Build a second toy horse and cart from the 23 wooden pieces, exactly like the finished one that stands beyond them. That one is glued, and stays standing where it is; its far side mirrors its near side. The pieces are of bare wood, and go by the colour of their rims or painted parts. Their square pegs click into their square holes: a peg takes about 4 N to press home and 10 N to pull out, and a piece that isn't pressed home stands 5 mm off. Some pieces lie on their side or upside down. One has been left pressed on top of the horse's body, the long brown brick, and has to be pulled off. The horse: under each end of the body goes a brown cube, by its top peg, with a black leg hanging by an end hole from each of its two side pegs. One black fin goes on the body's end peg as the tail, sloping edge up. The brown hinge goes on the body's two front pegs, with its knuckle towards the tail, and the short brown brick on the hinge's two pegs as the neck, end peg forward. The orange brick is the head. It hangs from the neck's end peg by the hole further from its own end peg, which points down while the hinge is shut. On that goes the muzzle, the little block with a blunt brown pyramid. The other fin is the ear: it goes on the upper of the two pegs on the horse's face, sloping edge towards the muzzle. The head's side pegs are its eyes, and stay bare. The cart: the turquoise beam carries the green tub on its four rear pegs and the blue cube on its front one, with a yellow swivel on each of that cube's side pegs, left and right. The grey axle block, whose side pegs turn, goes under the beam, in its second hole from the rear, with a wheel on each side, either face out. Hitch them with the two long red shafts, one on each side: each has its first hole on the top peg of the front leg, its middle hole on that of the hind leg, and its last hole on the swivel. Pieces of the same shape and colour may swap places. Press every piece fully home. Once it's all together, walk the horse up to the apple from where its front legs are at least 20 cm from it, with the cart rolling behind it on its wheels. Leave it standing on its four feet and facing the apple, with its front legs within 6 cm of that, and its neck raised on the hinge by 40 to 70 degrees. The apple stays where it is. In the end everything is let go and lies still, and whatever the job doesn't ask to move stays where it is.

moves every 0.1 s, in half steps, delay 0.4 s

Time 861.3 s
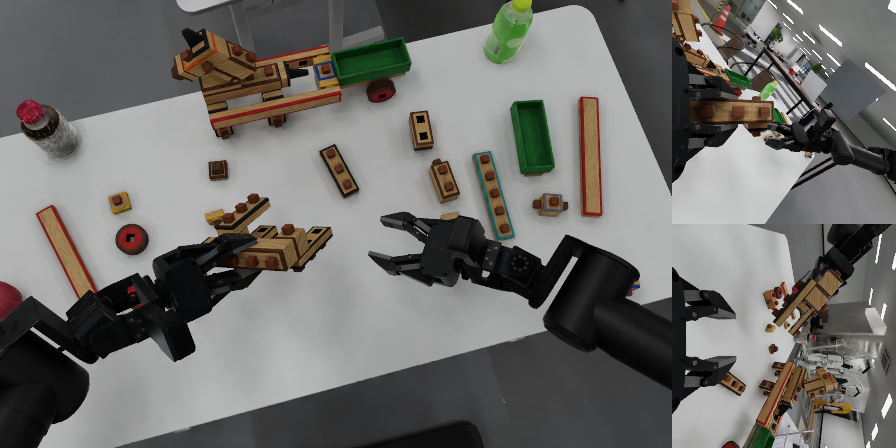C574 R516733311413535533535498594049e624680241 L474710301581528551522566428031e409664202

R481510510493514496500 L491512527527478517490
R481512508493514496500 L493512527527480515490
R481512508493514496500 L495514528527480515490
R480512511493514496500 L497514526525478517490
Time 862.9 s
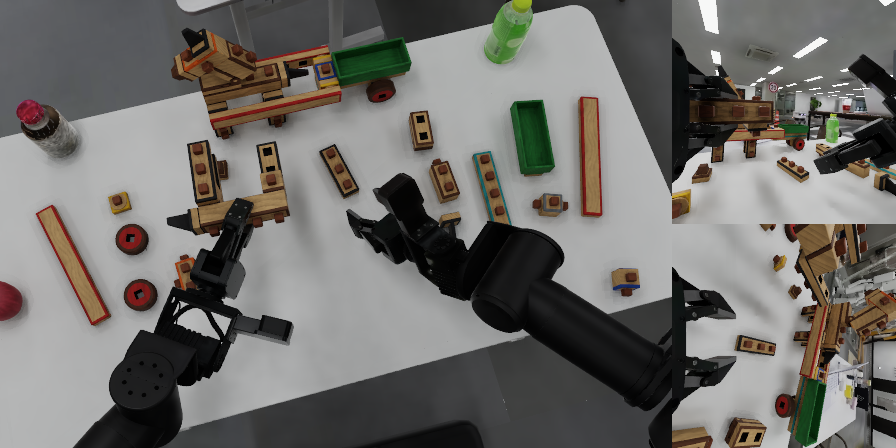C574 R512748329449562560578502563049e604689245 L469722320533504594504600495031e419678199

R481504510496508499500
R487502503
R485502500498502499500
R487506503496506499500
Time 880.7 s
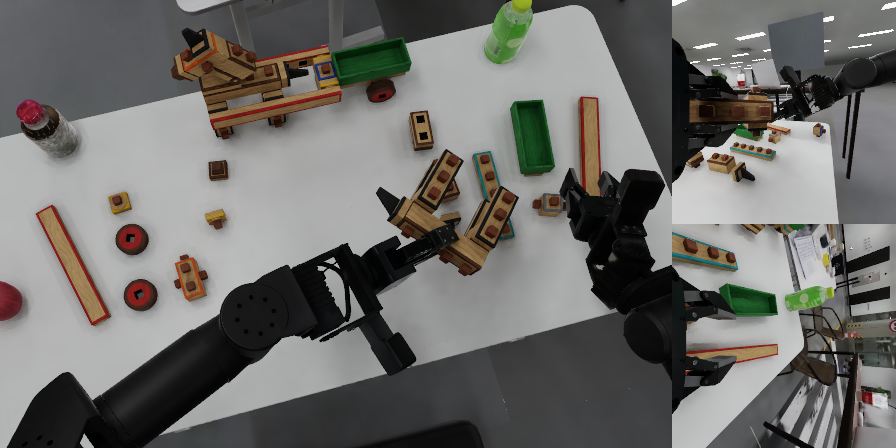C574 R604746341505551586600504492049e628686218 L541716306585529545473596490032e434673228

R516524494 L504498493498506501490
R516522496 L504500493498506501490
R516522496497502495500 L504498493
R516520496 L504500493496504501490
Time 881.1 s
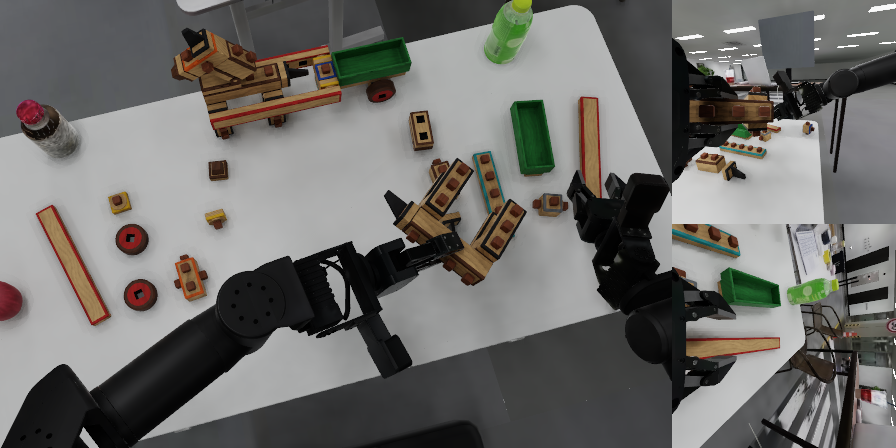C574 R609750341506550587600502492049e628686218 L543715303587531537471595488032e434671230

R512518495 L504498493496504501490
R508514494
R506512493
R504512493
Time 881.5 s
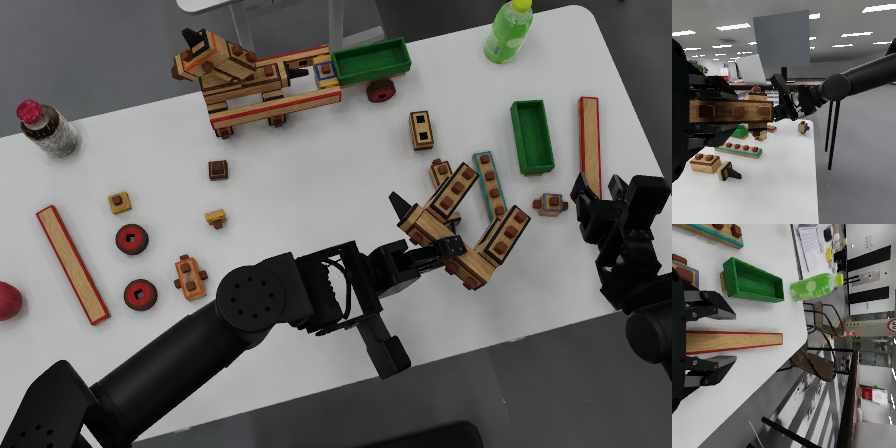C574 R611752342507550586600501491049e627687219 L543715302588532534470595488032e434670231

R504512493
R504512493
R506510493
R503508495
R503506497
R501504498
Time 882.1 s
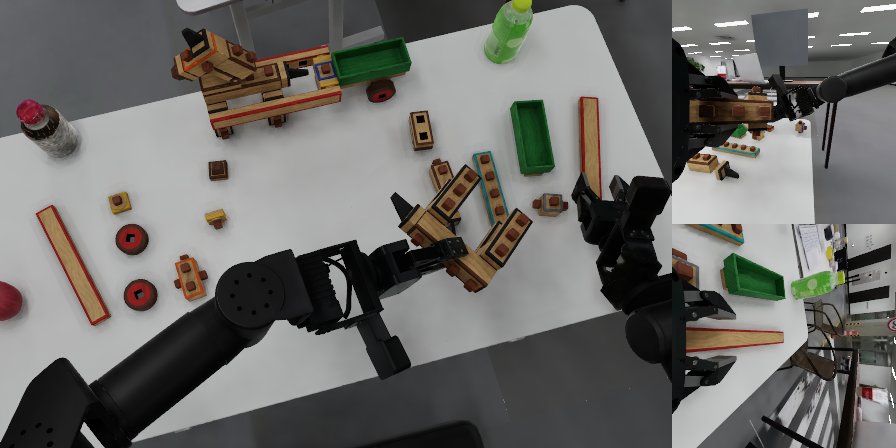C574 R612753341507550586600501491049e627687219 L544715301589533532470594487032e434670231

hold
hold
hold
R503510513
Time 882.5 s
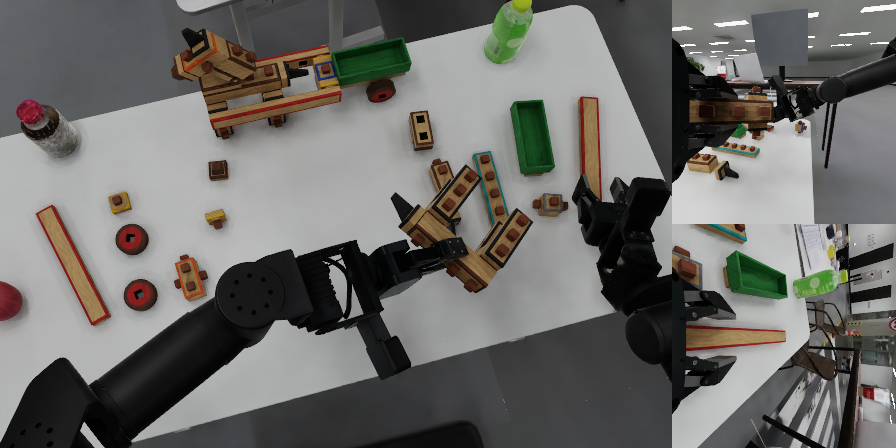C574 R612754341507550586600500491049e626687219 L544715301589533532470594487032e434670231

R504516526
R500512531
R499504527
R499504520
R499504518
R499504518
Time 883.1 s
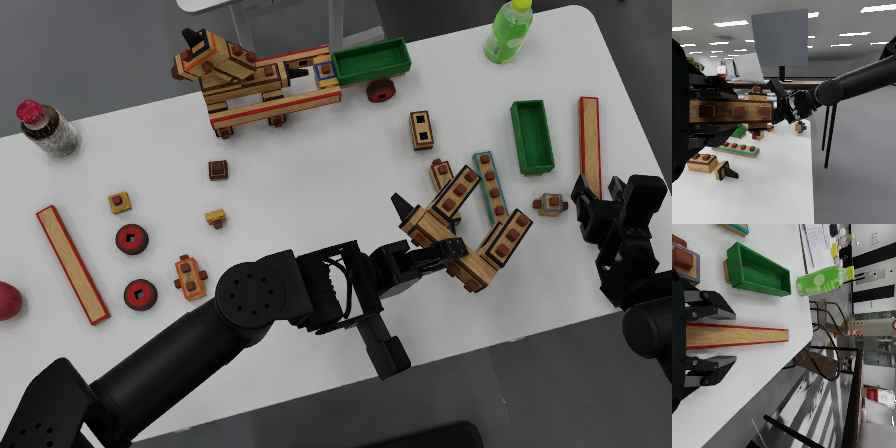C574 R613757343508551585600500491049e625688221 L544715301589533532470594487032e434670231

R499502518
R500502516
R498500514
R498498508502500501460
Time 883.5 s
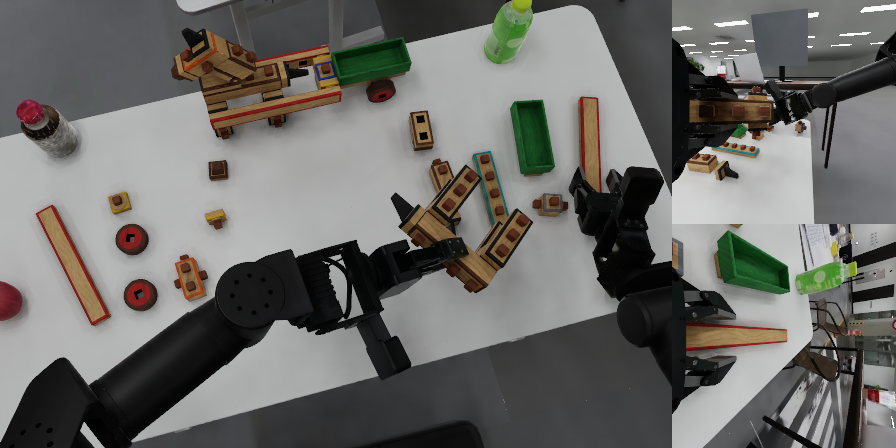C574 R613759347508551586600500491049e622689225 L544715301589533532470594487032e434670231

R498496506502498501460
R499498504502498501463
R499498502502500501470
R499498502500500500470
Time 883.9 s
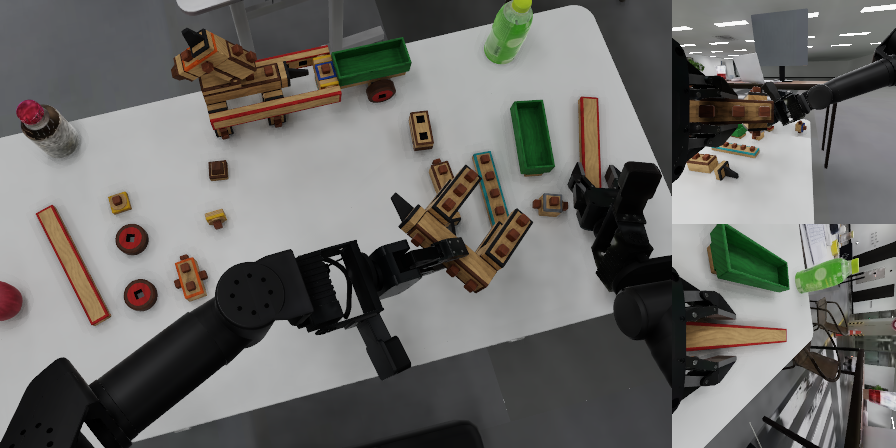C574 R613759349508551586600500491037e620689227 L544715301589533532470594487032e434670231

R499498502500500500470
hold
hold
hold
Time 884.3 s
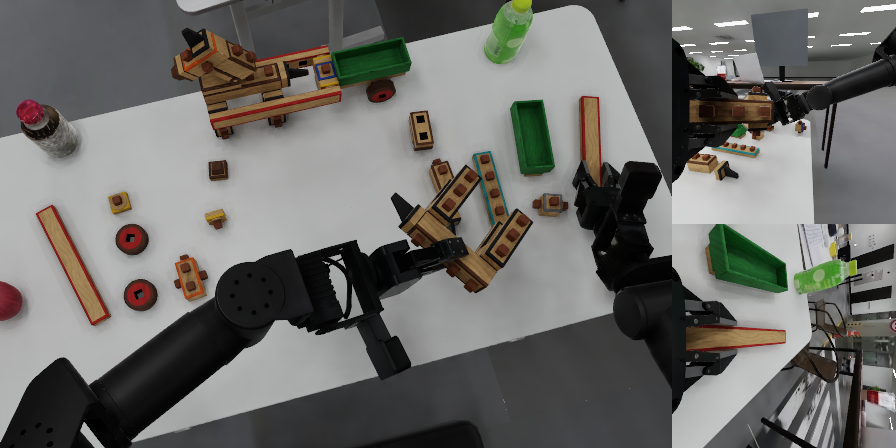C574 R613759349507550586600500492031e620689227 L544715301589533532470594487032e434670231

hold
R499474502
R500448500
R493426494501494502490
R483420485503490505490
R470412474502482507490
R459408467501476511490
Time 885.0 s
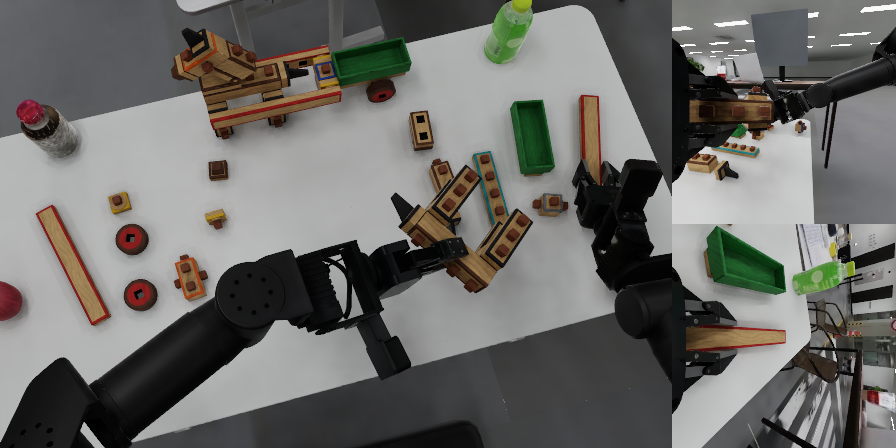C574 R612756350507551586600501491031e622688226 L544715301589533532470594487032e434670231

R454404463503472511490
R452406461503472511490
R445412457503472511490e541456469
R441416458503470511490e534460474
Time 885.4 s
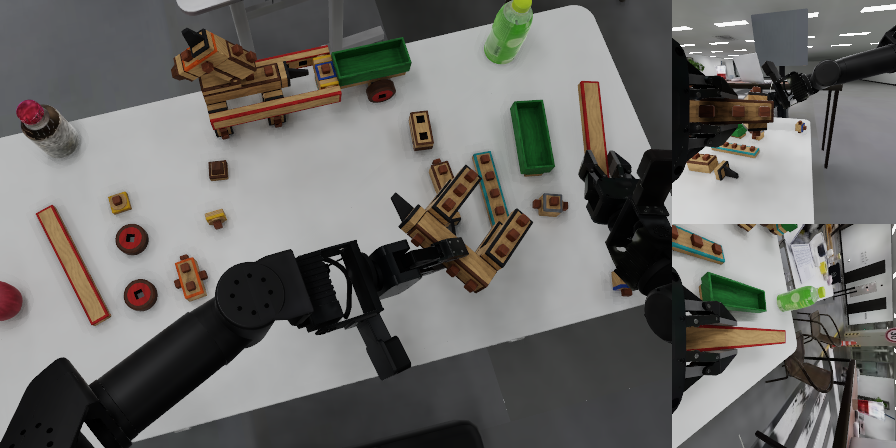C574 R606737346493549587600508503031e633680220 L544715301589533532470594487032e434670231

R433424456501468511490
R429428455501466511490
R432446458502470509490
R443462465503476505490
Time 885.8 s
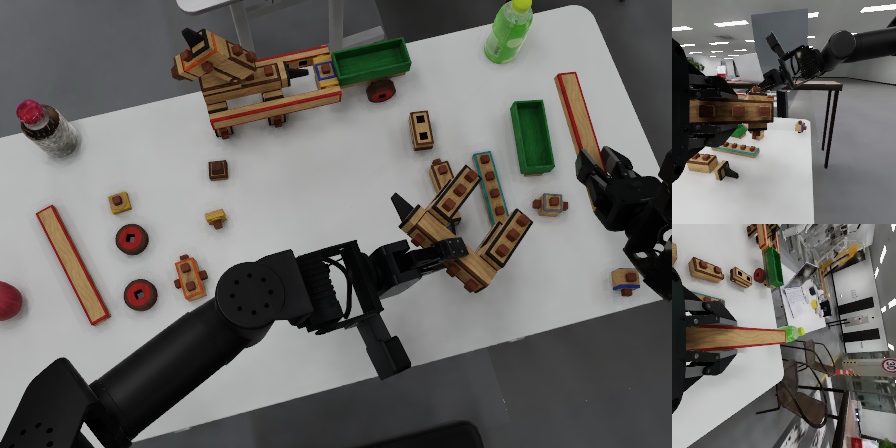C574 R595720339473546585596516522031e642672216 L544715301589533532470594487032e434670231

R445468465500478506490
R466478479501486504490
R464484480501484502490
R447482472501478504490
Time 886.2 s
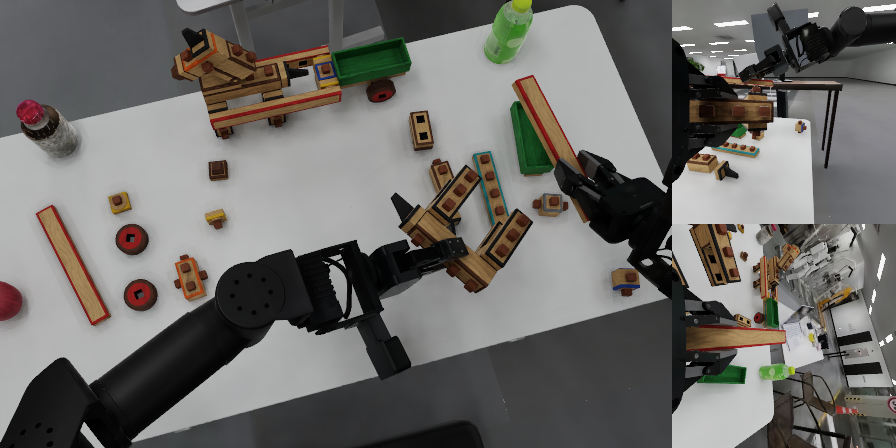C574 R581706330452541577588523543031e647665214 L544715301589533532470594487032e434670231

R436476467501476504490
R460484479501486502490
R458488479501484502490
R444490471501478504490
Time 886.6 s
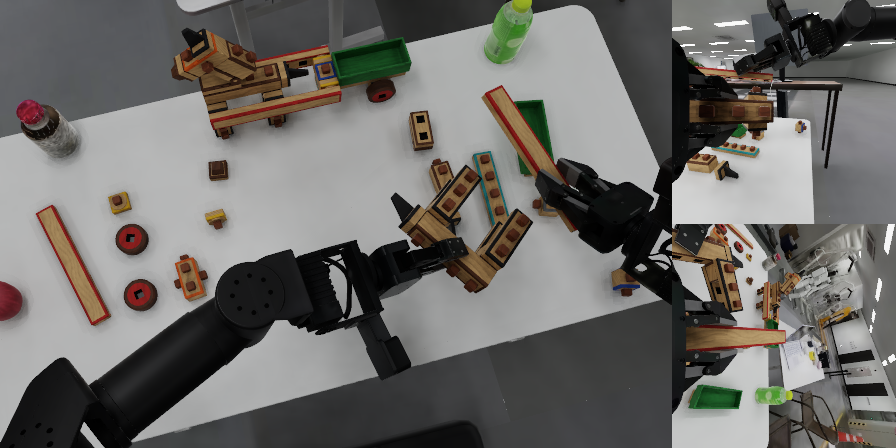C574 R572702325440539570580526554031e648663214 L544715301589533532470594487032e434670231

R437486471501478504490
R461490484499486502490
R469494486502488501490
R467496483502488501490e492514506
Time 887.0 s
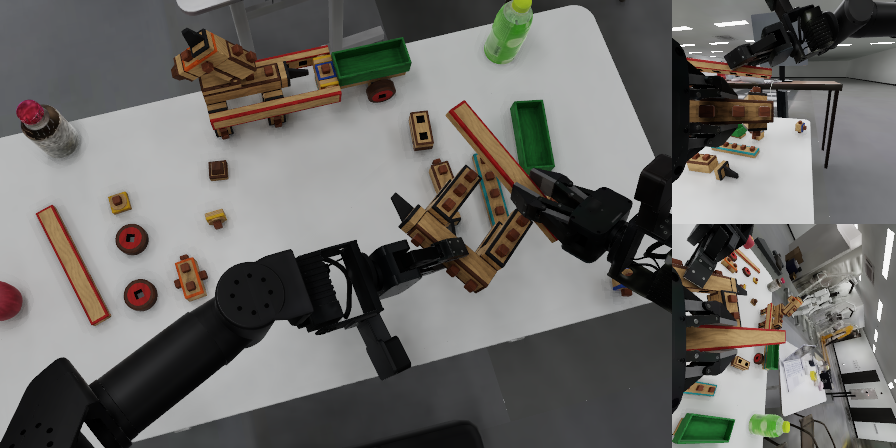C574 R560699319429536560570528566031e648662217 L544715301589533532470594487032e434670231

R465498483499488502490e490514506
R472494489501492502490
R483496494501494502490
R489504495
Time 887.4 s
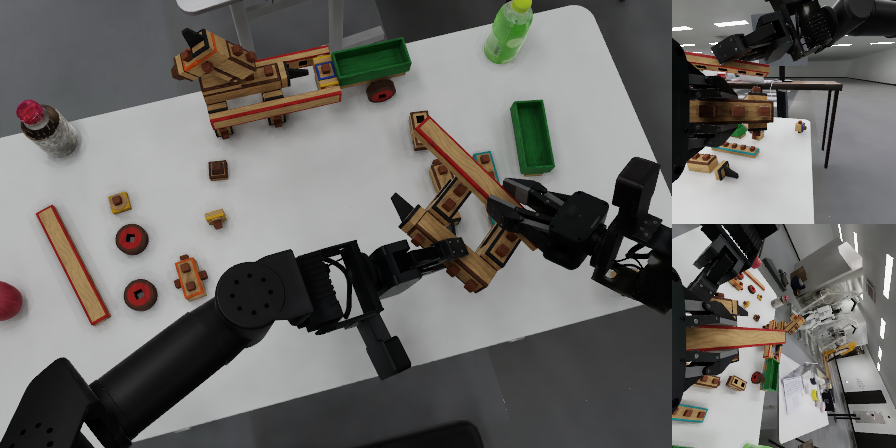C574 R553698315423536553563528572031e647662219 L544715301589533532470594487032e434670231

R494512498
R494514498
R494514498
R494512498
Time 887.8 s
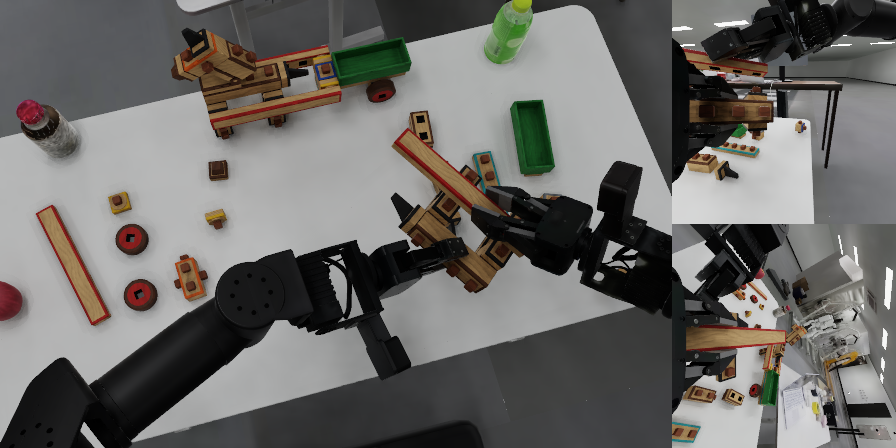C574 R548697313420534549558529576031e646664220 L544715301589533532470594487032e434670231

R494512498
R498506499
hold
hold
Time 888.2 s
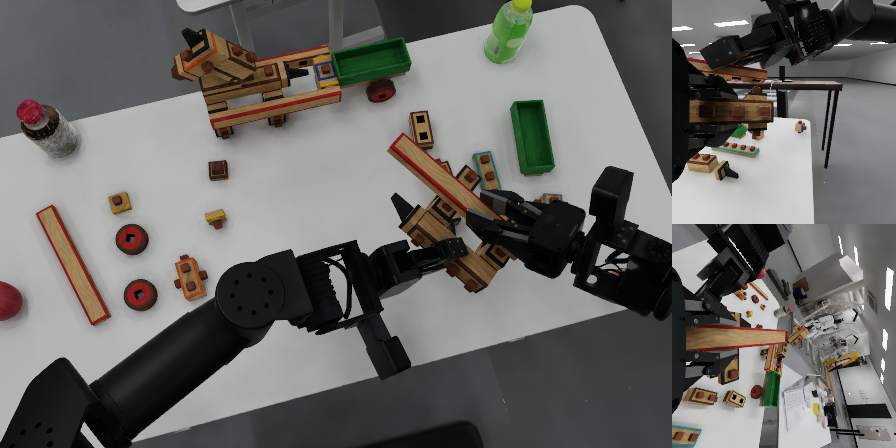C574 R547700312420534549558529576031e645666220 L544715301589533532470594487032e434670231

hold
hold
R502502501499500502490
R502504501
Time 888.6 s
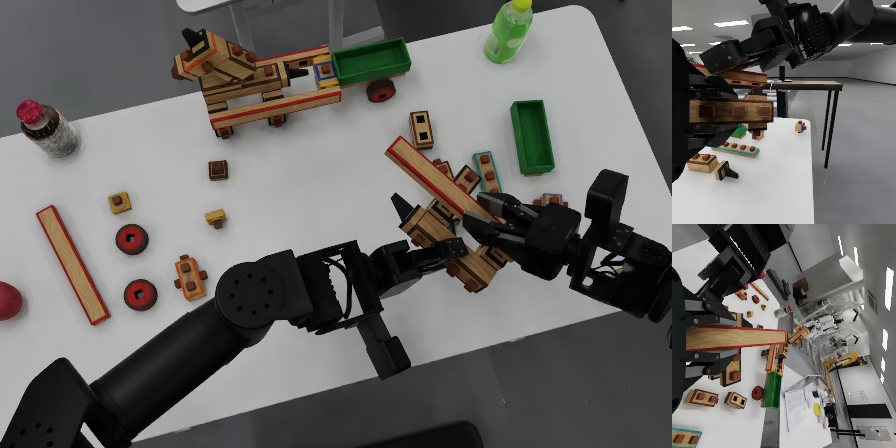C574 R546701312420534549558529576031e645667220 L544715301589533532470594487032e434670231

R500508500
R498504499
hold
hold
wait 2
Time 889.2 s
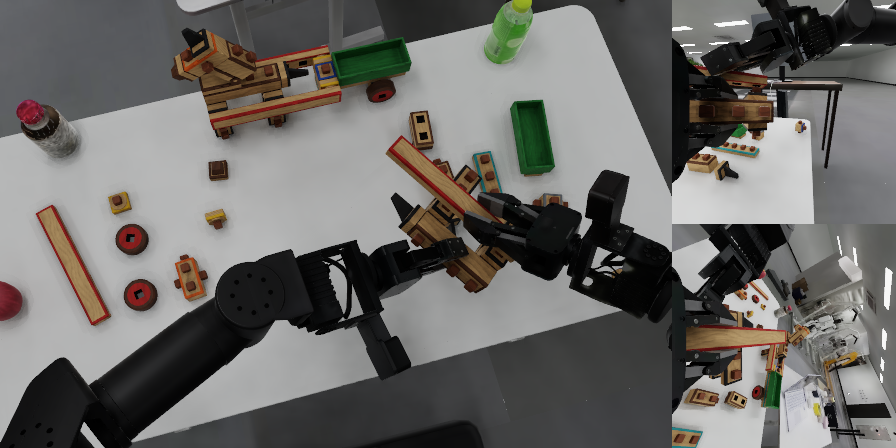C574 R546702312419534549558530576031e644667220 L544715301589533532470594487032e434670231

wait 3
R500496500
R501498498
R499502498
R499504498
hold
hold
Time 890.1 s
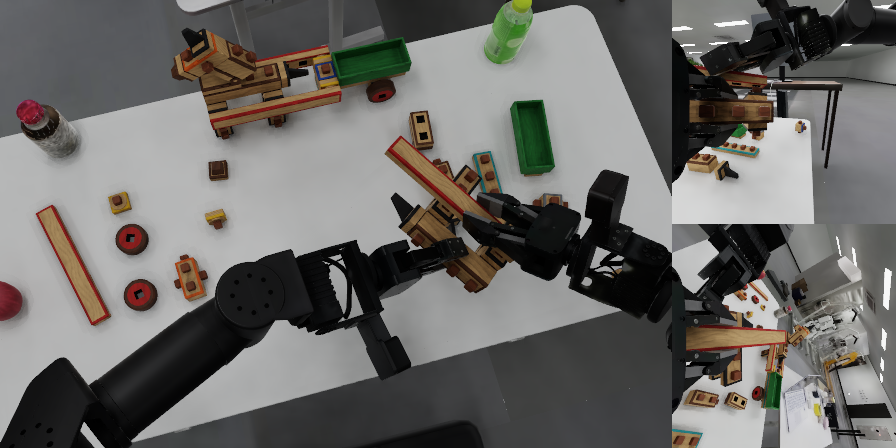C574 R546702312419533549558530576031e644667220 L544715301589533532470594487032e434670231

hold
hold
R500502500
R498504499
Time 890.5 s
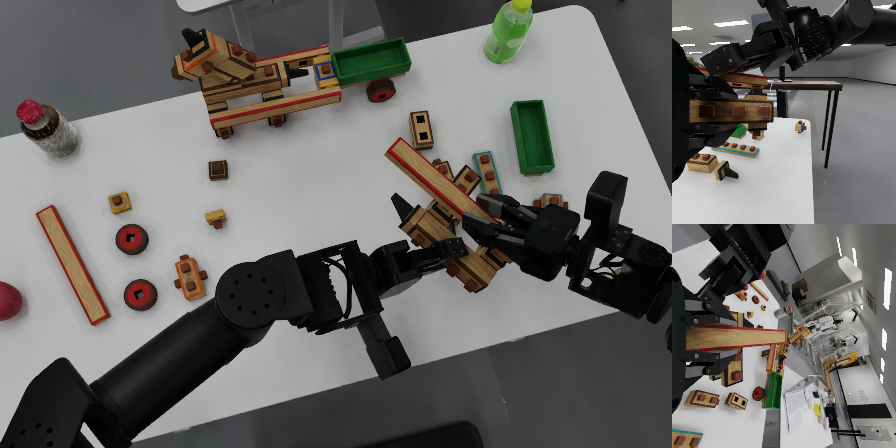C574 R546702312419533549558530576031e644668220 L544715301589533532470594487032e434670231

R498506499498498499490
R500504500
R500504500
R498506499
R498506499
hold
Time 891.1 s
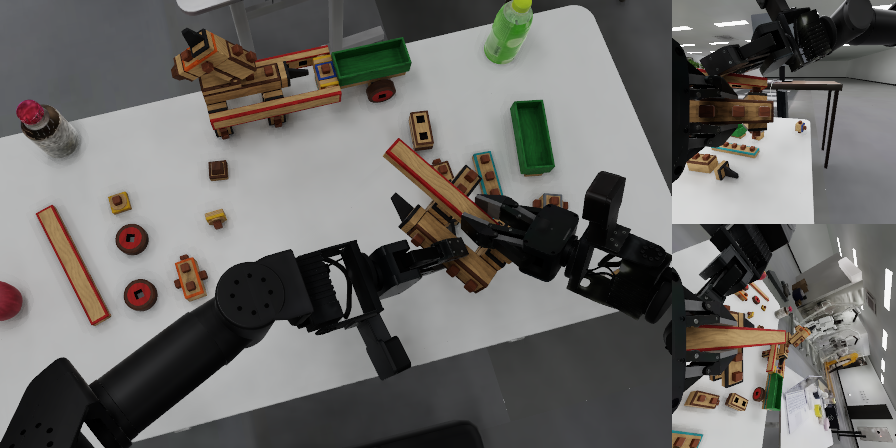C574 R546703312419534548558530576031e644668220 L544715301589533532470594487032e434670231

hold
hold
hold
R498508499
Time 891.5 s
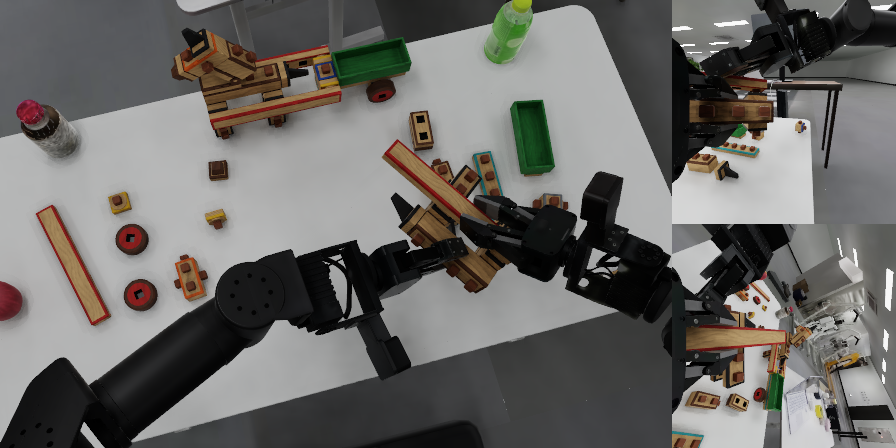C574 R546704312419534548557530576031e644668220 L544715301589533532470594487032e434670231

R498514499
R497518497498500501490
R497522495
R497524495 L502496499
R498528493 L504494499
R496532491494498498490 L505494497
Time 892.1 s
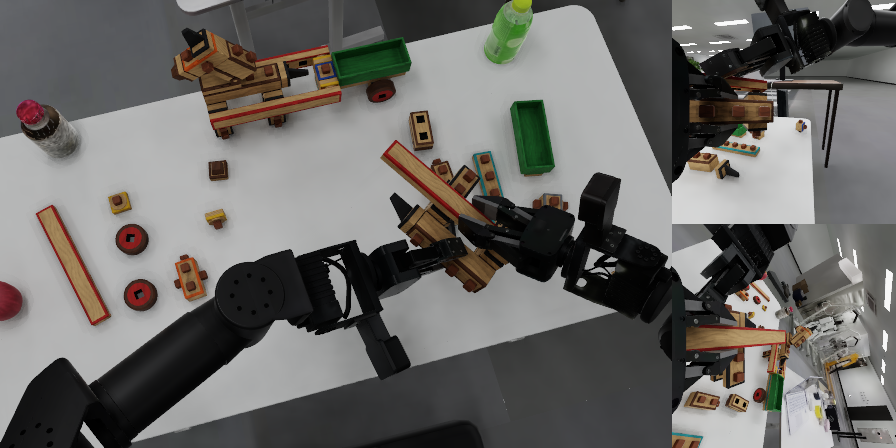C574 R545704312419533548557530576031e643669220 L543716301588534533469594486032e434670231

R496536491494496498490 L505494497
R498532491492500498490 L507492498
R503528490490504497490 L509490498
R503524490494502498490 L509486498
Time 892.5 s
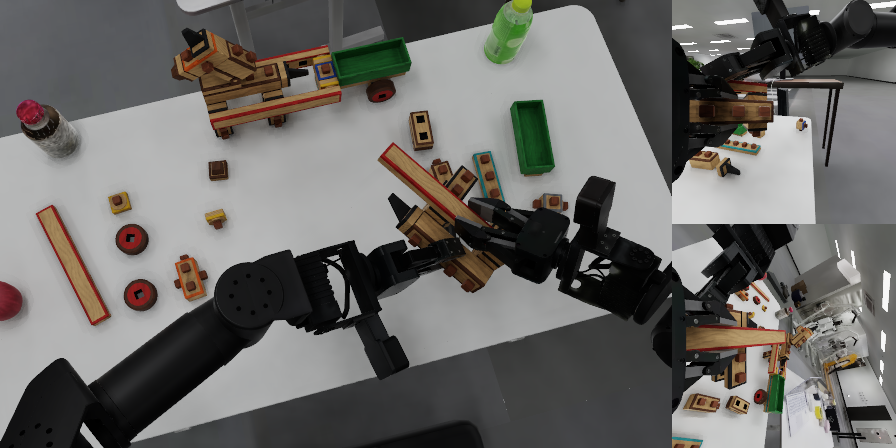C574 R544707312418532548557531576031e642671220 L543716302588534533468594486032e434670231

R503524488 L509486498
R504508491499500498490 L509486498
R508494494499500496490 L509486498
R511482497500500494490 L509488498
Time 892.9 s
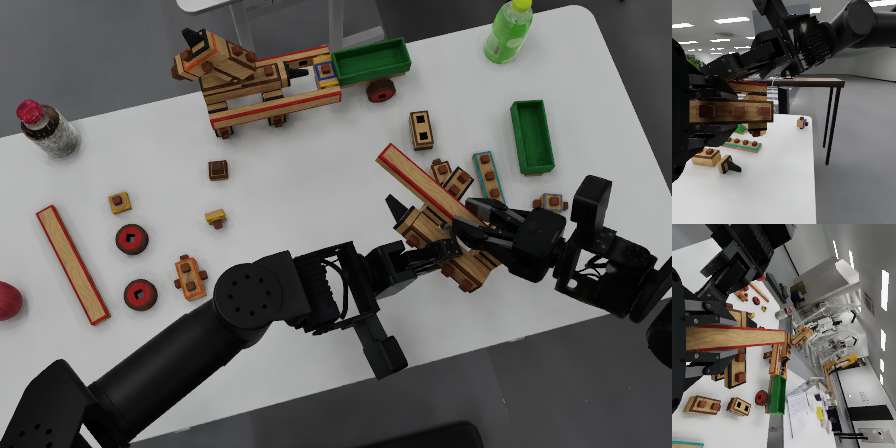C574 R544708312418532547556532576031e641672220 L542717302588535533468594486032e434670231

R511474499502500494490 L504494499
R506486500 L501504498
R501496498 L494512498
L494514498
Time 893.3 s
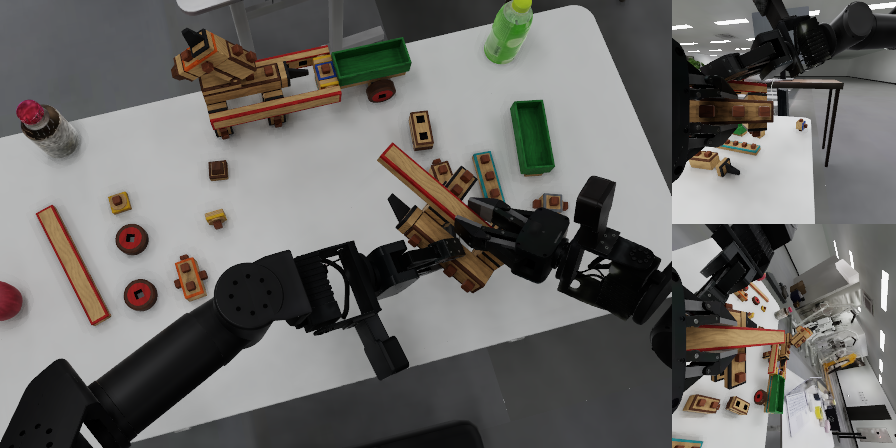C574 R544706312418532548557531576031e642671220 L543716302588533533469594486032e434670231

L494514498
L494512498
L494510498
L494510500
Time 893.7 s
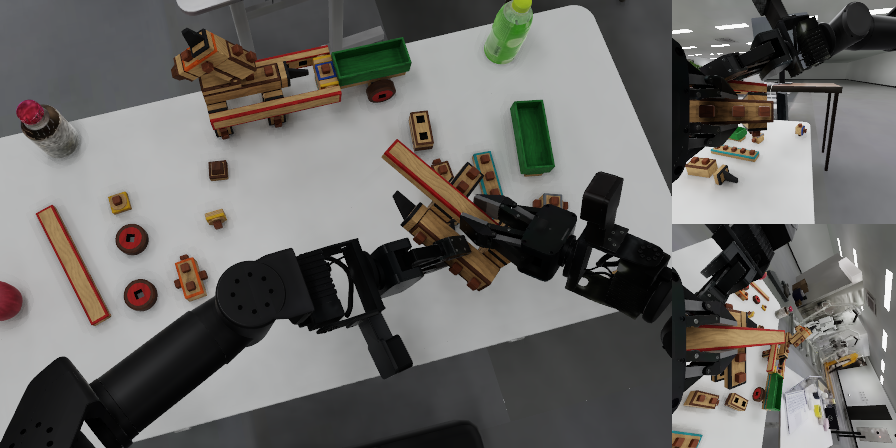C574 R546704312419534548558530576031e644668220 L544714302589532532471595487032e434670231

L496508501
L496508501
L496506501
L496506501
L496506501
L498506501
L498504501
L498504501
L498504501
L498504501
L498504501
L498504501
R500498500500500500519 L498502499
R500500500500500500519 L500500500
R512482501500500500516
R524474496497500497505 L509480504503502495490
R543470511500500494500 L496478507498500491490
R557480521503498490500 L482478512495496488490
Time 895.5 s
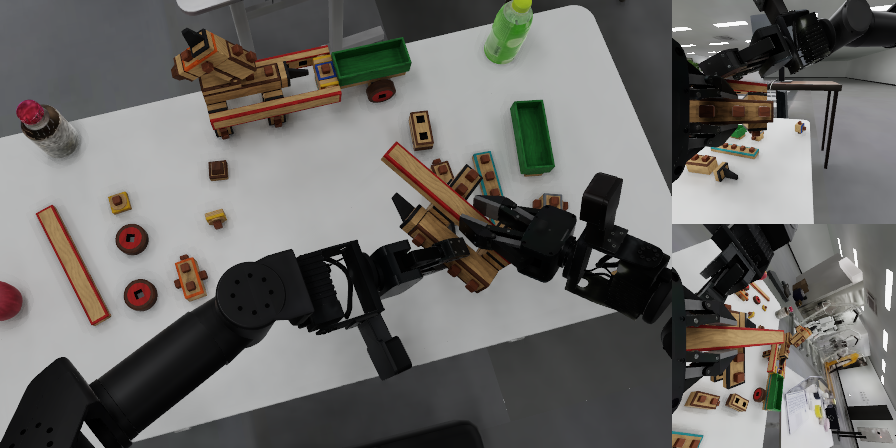C574 R545702313419532549557529576044e644667220 L543717300588535532468594486032e434670231

R550494521502500492500 L478482515496496491490
R552498524502502494500 L463484515490494489490
R559498528502502494500 L450482516486494484490
R567494536502504492500 L438486523484492483490
